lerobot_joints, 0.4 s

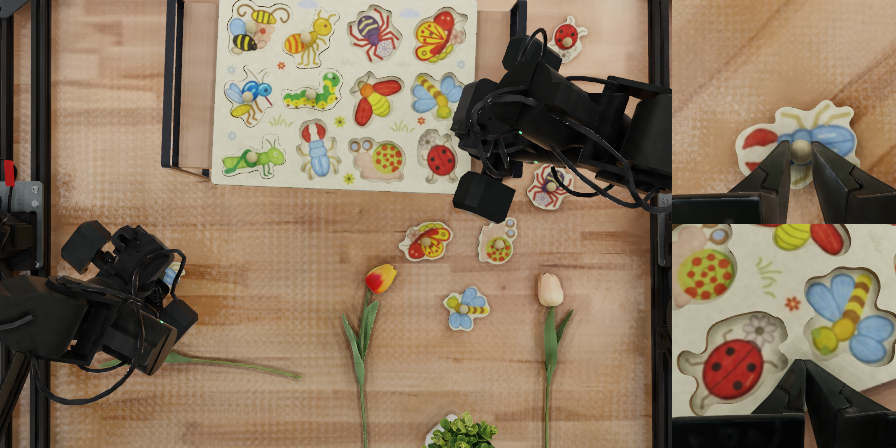R joints -18 79 57 -35 0 0, 119 -128 164, 19 52 -83, 94 -34 1, 0. L joints -26 81 30 -35 -13 -73, -51 265 16, 18 -17 -97, -68 -73 0, 11. Camera 3 5 871, 1 1 -100, 0 -100 -1
{"right_j1.pos": -18.0, "right_j2.pos": 79.3, "right_j3.pos": 57.4, "right_j4.pos": -35.0, "right_j5.pos": 0.3, "right_j6.pos": 0.0, "right_grip.pos": 0, "left_j1.pos": -26.4, "left_j2.pos": 81.3, "left_j3.pos": 30.0, "left_j4.pos": -35.0, "left_j5.pos": -13.3, "left_j6.pos": -72.8, "left_grip.pos": 14}

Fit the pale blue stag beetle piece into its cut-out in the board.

{"right_j1.pos": -18.0, "right_j2.pos": 79.3, "right_j3.pos": 57.4, "right_j4.pos": -35.0, "right_j5.pos": 0.3, "right_j6.pos": 0.0, "right_grip.pos": 0, "left_j1.pos": -23.2, "left_j2.pos": 78.9, "left_j3.pos": 37.8, "left_j4.pos": -43.8, "left_j5.pos": -13.2, "left_j6.pos": -66.2, "left_grip.pos": 0}
